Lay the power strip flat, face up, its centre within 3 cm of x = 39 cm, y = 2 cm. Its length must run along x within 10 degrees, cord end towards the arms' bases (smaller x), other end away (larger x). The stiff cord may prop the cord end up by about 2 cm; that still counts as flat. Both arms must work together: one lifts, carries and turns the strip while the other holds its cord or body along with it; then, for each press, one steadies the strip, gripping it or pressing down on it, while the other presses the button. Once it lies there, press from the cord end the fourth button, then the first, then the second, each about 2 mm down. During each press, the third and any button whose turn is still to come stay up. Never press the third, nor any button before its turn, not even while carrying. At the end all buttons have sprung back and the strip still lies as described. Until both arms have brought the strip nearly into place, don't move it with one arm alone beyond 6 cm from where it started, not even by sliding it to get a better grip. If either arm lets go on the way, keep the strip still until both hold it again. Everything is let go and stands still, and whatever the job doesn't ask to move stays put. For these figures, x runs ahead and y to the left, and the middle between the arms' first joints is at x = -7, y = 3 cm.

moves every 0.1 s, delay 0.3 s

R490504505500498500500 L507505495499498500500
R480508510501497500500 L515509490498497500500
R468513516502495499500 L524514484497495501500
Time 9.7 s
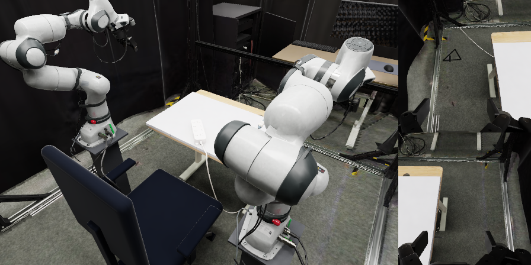C538 R634632456526588541582503443090e534588343 L399630626527588540579503439090e321588497

R459515521503494499500 L532517480496494500500
R456514521504495499500 L534518480496494500500
R454513519505496498500 L534518481495494500500
R454512518506496498500 L535518481495494499500
R456511517506496498500 L534517482495494499500
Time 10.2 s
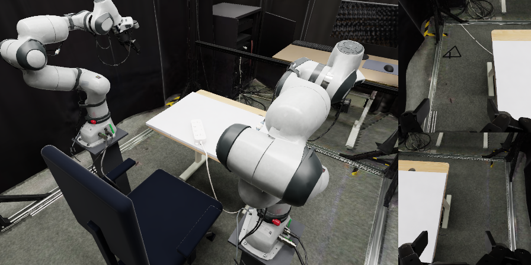C538 R627637461522588541585502448090e535589341 L404634622524589539582503443090e323587496

R456512517506496498500 L535518482496493499500
R455513518506496499500 L535518481496493499500
R457512517506496499500 L535518481496494499500
R457513517506496499500 L535518481495494499500
R457513518506496499500 L535519481495494499500
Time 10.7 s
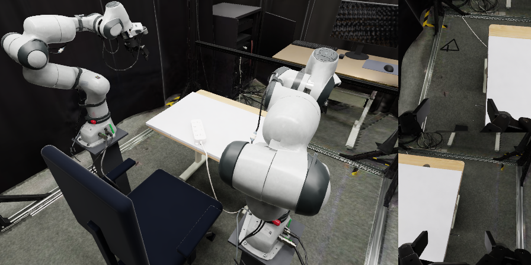C538 R611643469520587545589503455090e537593336 L416641614520591536586501450090e326584498

R458512517505496499500 L535517481495493499500
R458512517505496499500 L536517481495493499500
R458513518505496499500 L538516480494493499500
R460513518505496500500 L537514481494494499500
R459515519504496500500 L538515481494494500500
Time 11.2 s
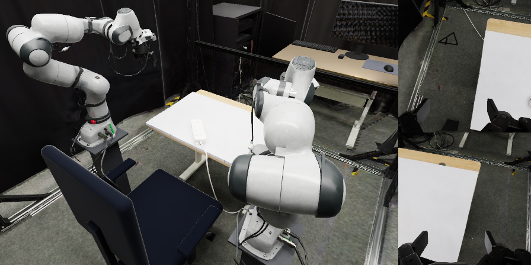C538 R596649476517586549593503463090e542594332 L426648607516593534590500457090e330580501

R460517521503496500500 L539515480494494500500
R462517522502496500500 L539515480494494499500
R461519523502496500500e502475521 L539516480494494499500
R458520524502495501500e506470525 L538517480494493499500
R458520524502495501500 L537516481494493499500
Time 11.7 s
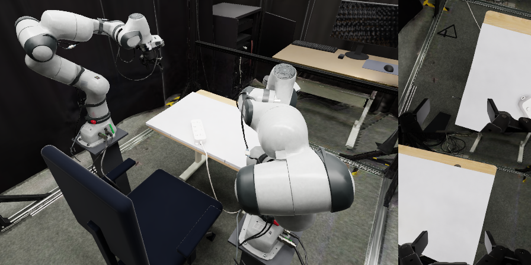C538 R581654483515583554595503470090e546593331 L437655599512595530594499465090e336574505

R457520524501495501500 L537517481494493499500
R455519525501495502500 L537517482494493499500
R454518525501495502500 L536517483494493500500
R453519526501495503500 L537518483494493500500
R453520526501495503500 L538518483493492500500
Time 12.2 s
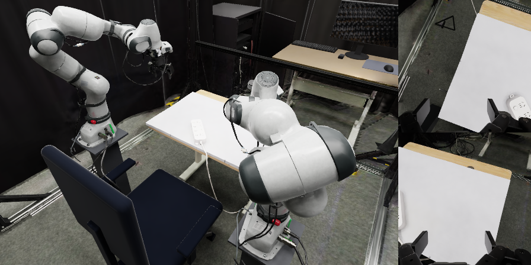C538 R567661490512580558597501478090e547585338 L449662591509596526596498473090e344569511

R454520525501495503500 L537518483494493499500
R453521525501495503500 L537519483494493499500
R453522525501495503500 L537520483494493500500
R456521525501496503500 L535519484494493500500
R457522526501496503500 L535519485494493500500
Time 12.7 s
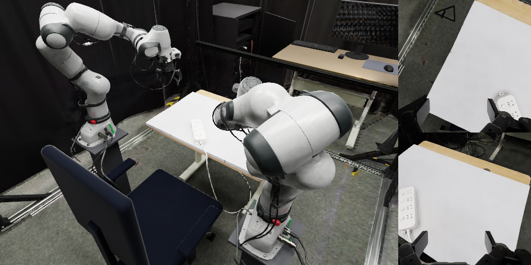C538 R553667497508579561599501486090e549575351 L460670584506597522598498481090e355566519

R458522527501496502500 L535520486495493500500
R459522527501496502500e484488559 L534520487495493501500
R459523527501496502500 L535522486495493501500
R458523527501496502500 L536523485495494500500
R459522526501496503500 L536523485494494500500
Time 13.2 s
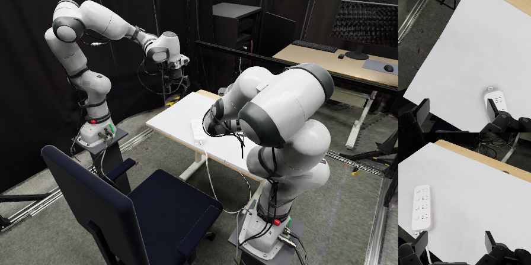C538 R537674504503578563600500494090e547568368 L470677576504599516600497490090e365563529

R459523526501495503500 L535524484493494500500
R460523525502494503500 L535525483493493500500
R461523524502495503500 L535526484493493499500
R462525523502495503500 L534528483493493499500
R463526522502495503500 L533531482492494500500
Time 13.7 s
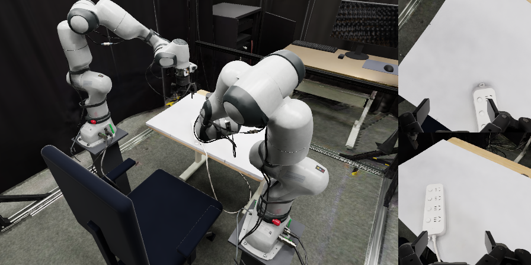C538 R523684512500577564600499501090e539568386 L480686571501599513600499499090e376563545

R465526521502495502500 L531531483493494500500
R471526519502496502500 L527530486494494500500
R478525517502497500500 L523527490496495500500
R484525516503497499500 L519523493497496500500
R489523514503498498500 L516517496498497500500
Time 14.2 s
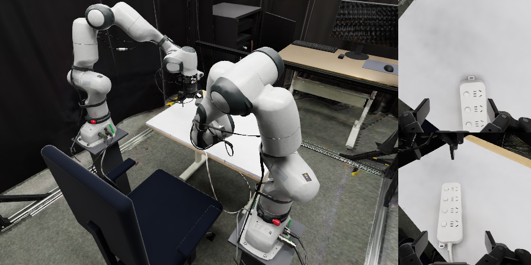C538 R509694518493576565600501510090e533571402 L490697564501600505600499508090e386568565

R492522512503499498500 L513513499
R494521511503500498500 L511511500500498499500
R495518510503500499500 L510509501
R495517510503499499500 L509509501501498499500
R496516510503499500500 L508508501
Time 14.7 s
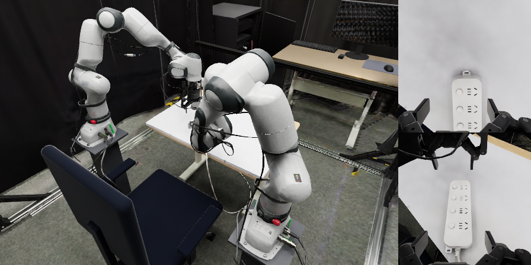C538 R504700520490576565599502514090e529575409 L494705561499600500599501512090e394574573

R497515510 L508508501501498499500
R497516509 L508508501
R497513508 L507507502500499499500
R497511507 L507504502
R497508507 L507502502
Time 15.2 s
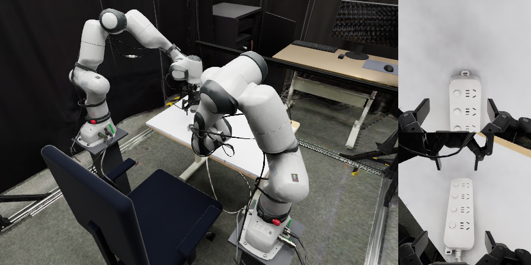C538 R503704521489575565599501516090e526578412 L494708561499600500599501514090e396576574

R497507507 L507501502
R497506507 L506501502
R497506507 L506501502
R498506507 L505501502
R498507506 L504501502
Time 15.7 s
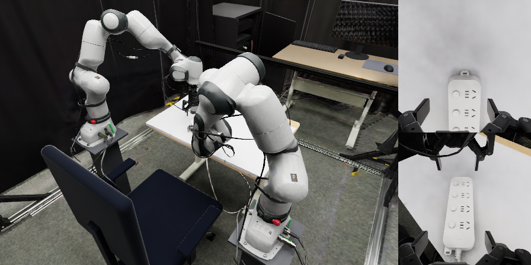C538 R503706522489575566599500516090e524579413 L495709561499600499599501515090e397577575

R498507506 L504501502
R498507506 L504501502
R498507506 L504500501
R498507506 L504500501
R499506506 L504501501
R499504505 L504501501
R499502504 L503501501
R498500502 L503501501
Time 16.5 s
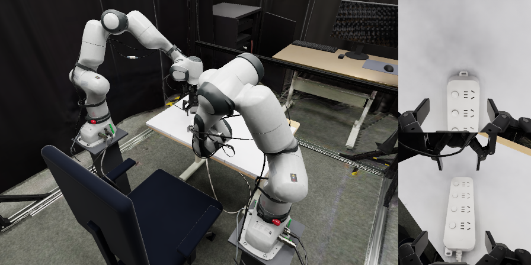C538 R503706522489574566599501516090e524580414 L495709561499600499599501515090e397577575

R498498501 L503501502
R499498501 L503501502
R499498500 L503501501
R499498500 L504500501
R499498500 L504500501
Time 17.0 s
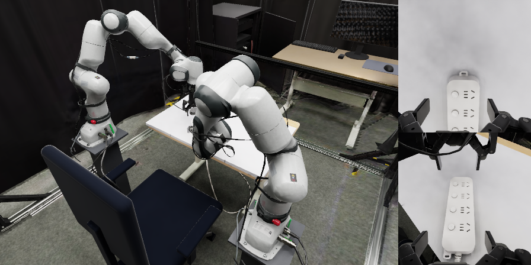C538 R503708523489574567599500515090e522582414 L495709561499600499599501515090e397577575

R499498500 L504500501
R499498500 L503501501
R499498500 L503501501
L503501501
L503501501
L503500501
L502500501
R501508494 L505510492
R501517488 L508519483
R501525492 L507526483
R502531497 L506530487
R503532504 L505529495
R502530510 L504527501
R500526513 L504522503
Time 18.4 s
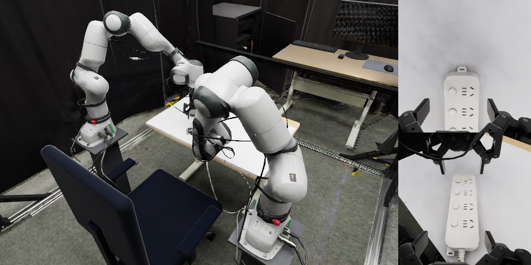C538 R502711521488574566599502516090e520584415 L496714557500600500599500515090e400579575

R498521513 L504518502
R498514510e487518505 L504511501
R498507506e490512501 L504505501
R499502504 L504500501
R500499504 L503498501
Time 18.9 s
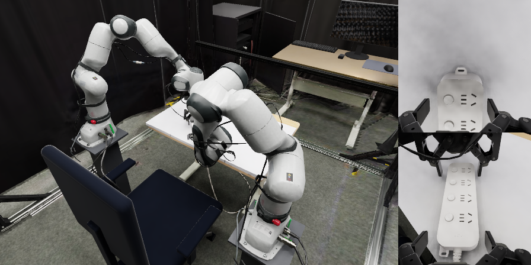C538 R502721523489574566599501515090e515591421 L497723557499600499599501515090e405584577

R500497504502501499483 L502499502501501500483
R501497504502501499483 L502499501501501500483
R501498504502500498475 L501500502501501500476
R501499503502500498490 L501500502501501500492
R501499503502500498460 L501501502501501500460
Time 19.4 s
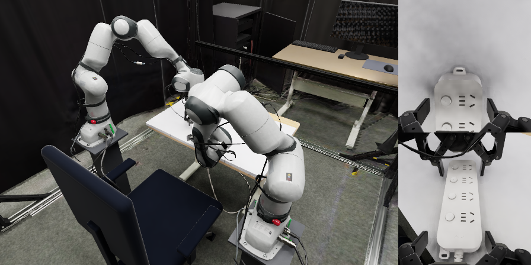C538 R502723524489574566599502515082e514593422 L497724556499600499599501515081e406585577

R500499503502500499460 L501501501501500500460
R500499503502500499460 L501501501501500500460
R500499503502500499460 L501501501501500500460
R500499503
R500499503
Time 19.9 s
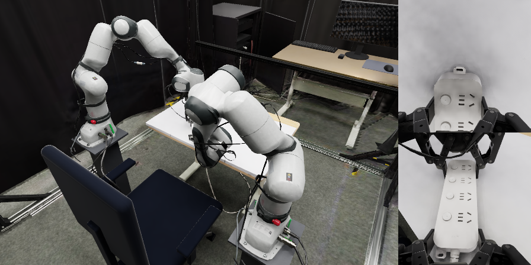C538 R502723524489574566599502515068e514593422 L497724556499600499599501515068e406585577

R500493503 L501495501
R500487503 L501489501
R500475503 L500476501
R499462502 L500464501
R499459503500501499490 L502461502501502501490
R499459501499503500490 L503462500499503501490
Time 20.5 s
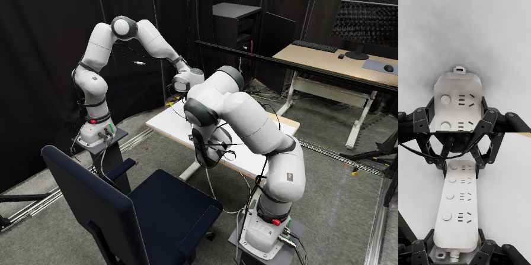C538 R502722524490574567599501514068e513594420 L498724557500600499599500514068e406585577

R500469500498505501490 L507473499498505501490
R502479498498505501490 L509483497497506501490
R503487498498505501490 L510491496497506501490
R502490497498504501490 L508494495496504501490
R503493497498504501490 L508497496496504501490
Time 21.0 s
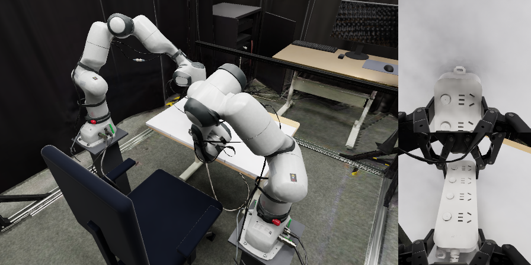C538 R504714527493572569599499510068e513590416 L500715560500600503599499510068e403581575

R503494498498504501490 L509499497496505501490
R503496499498505501490 L509500498497505501490
R503497500498505501490 L510501499497505501490
R502497501499505501490 L509501499498505501490
R501497501499504501490 L507500499498504501490
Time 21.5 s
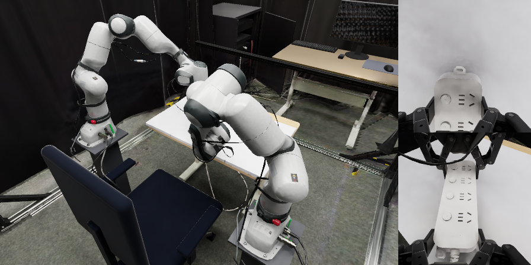C538 R505714527496573569600500506068e513590414 L503715560500600502600500506068e405583575

R500496501499503501490 L504499499498503501490
R499495501 L502498500
R499495501 L501498500
R498495501 L501497500
R498495501 L501497500
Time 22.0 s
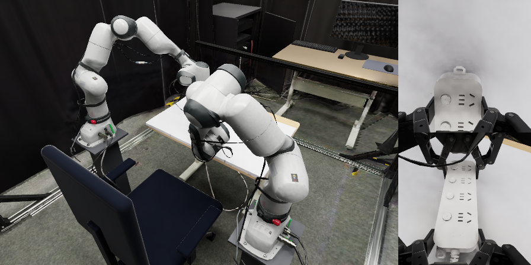C538 R506714527498573568600500503068e513590414 L505716560500600501600500503068e406585577

R498495501 L501497500
R498495501 L501497500
R498495501 L501497500
R499495501 L501497499
R499496500 L500498498
R500496499 L500498498
R500496499 L500499497
R500497499 L500499497
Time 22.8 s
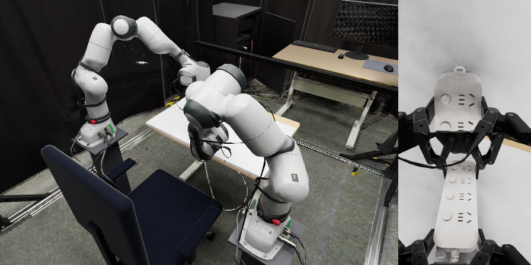C538 R506714528499573568600500501068e513590414 L505715561499600501600501501068e406585577

R500497499 L500499497
R500497499 L500499497
R500497499 L500499497
R500497498 L500499497
R500497498 L500499497
R500497498 L500499497
R500497499 L500499497
R500497499 L500499497
R501497499 L500499497
